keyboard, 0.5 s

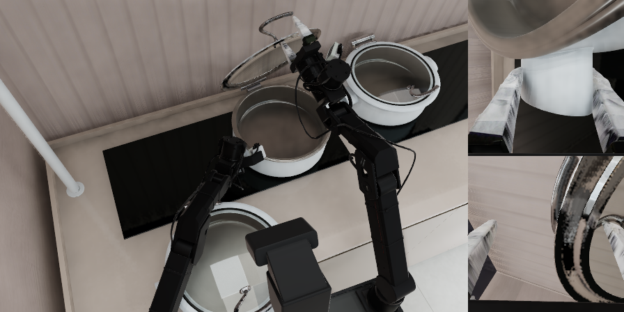R 149 676 803, -44 -32 84, -15 95 28, 101. L 2 1035 679, 12 57 81, 32 75 -58, 56. Camera 1120, 0 84 54, 100 0 0

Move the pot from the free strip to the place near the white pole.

R> d16 f17 s30 L> d2 s2 x43
